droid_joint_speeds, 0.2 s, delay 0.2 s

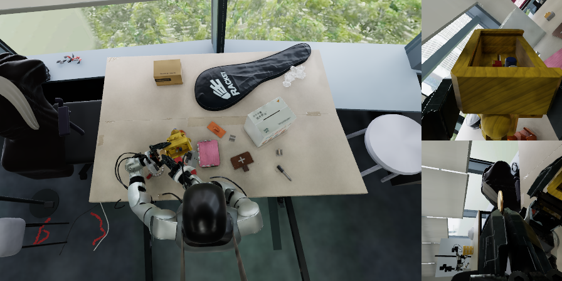R joints -50 13 51 -31 79 -17 -79, 233 143 238, 73 67 -13, 5 -25 -97, 1. L joints -37 45 -24 50 -58 -78 -82, 289 132 135, 27 -96 13, -54 -26 -80, 62. Camera 3 -15 1039, 33 -2 -94, -6 -100 0

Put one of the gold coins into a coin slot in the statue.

[-0.01, 0.02, -0.06, 0.00, 0.14, -0.17, -0.23, 1.00, 0.00, 0.00, 0.00, 0.00, 0.00, 0.00, 0.01, 0.74]
